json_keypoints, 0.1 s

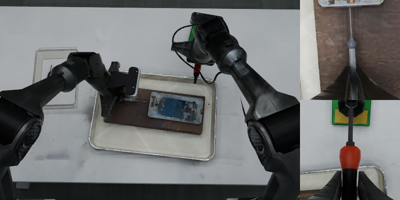R 407 -169 126, 25 -5 -97, -23 -97 0, 19. L 322 55 45, -3 -30 -95, -99 14 -1, 7. Camera -4 -27 904, 35 0 -94, -1 -100 0
{"right": {"points": [377.9, -163.0, 242.3, 411.7, -150.3, 126.2, 402.8, -188.3, 126.1]}, "left": {"points": [326.2, 91.6, 159.6, 309.1, 57.3, 45.2, 335.5, 53.4, 45.5]}}

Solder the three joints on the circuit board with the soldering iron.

{"right": {"points": [406.0, -168.6, 227.6, 435.3, -165.4, 110.9, 430.8, -184.9, 110.9]}, "left": {"points": [324.1, 92.9, 150.5, 309.1, 58.7, 36.1, 328.9, 55.8, 36.1]}}
